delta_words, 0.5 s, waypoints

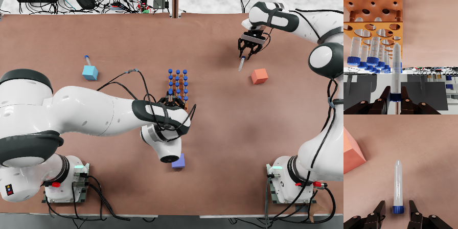R 418 1018 739, -13 92 -37, -94 1 35, 42. L -15 886 428, -1 39 92, -100 -3 0, 20. Camera 1045, -1 94 35, 100 1 0

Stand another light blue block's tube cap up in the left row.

R left 1 down 6 near 1 tipaway 1 tipright 1 close 1 L right 1 down 3 tipright 1 close 20
